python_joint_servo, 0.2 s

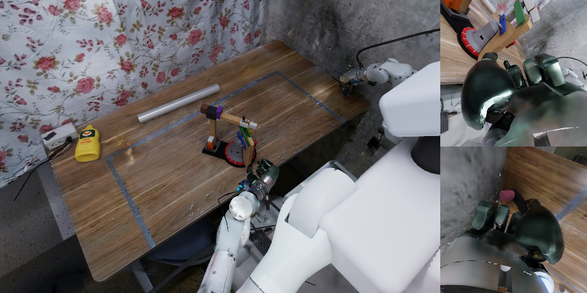R joints -109 -67 34 -99 -34 -7 28, 383 -631 68, -2 -4 -100, -95 33 1, 21, tips 43 -140 242, 43 -172 242, 37 -138 147, 59 -137 142, 72 -143 123. L joints 88 70 22 -134 154 6 19, 314 40 113, 93 -28 -25, -28 -96 3, 23, tips -32 154 230, -30 187 228, -9 153 138, 12 156 132, 27 165 118. Camera -57 482 1002, 47 -35 -81, -59 -80 0
right.servo_j([-1.896, -1.176, 0.597, -1.735, -0.595, -0.128, 0.489])
right.gripper.move(0.021)
right.move_thumb(0.043, -0.140, 0.242)
right.move_index(0.043, -0.172, 0.242)
right.move_middle(0.037, -0.138, 0.147)
right.move_ring(0.059, -0.137, 0.142)
right.move_little(0.072, -0.143, 0.123)
left.servo_j([1.543, 1.221, 0.391, -2.341, 2.694, 0.101, 0.327])
left.gripper.move(0.023)
left.move_thumb(-0.032, 0.154, 0.230)
left.move_index(-0.030, 0.187, 0.228)
left.move_middle(-0.009, 0.153, 0.138)
left.move_ring(0.012, 0.156, 0.132)
left.move_little(0.027, 0.165, 0.118)

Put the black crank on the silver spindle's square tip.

right.servo_j([-1.845, -1.232, 0.552, -1.763, -0.532, -0.089, 0.487])
right.gripper.move(0.000)
left.servo_j([1.586, 1.250, 0.350, -2.368, 2.586, 0.116, 0.325])
left.gripper.move(0.025)
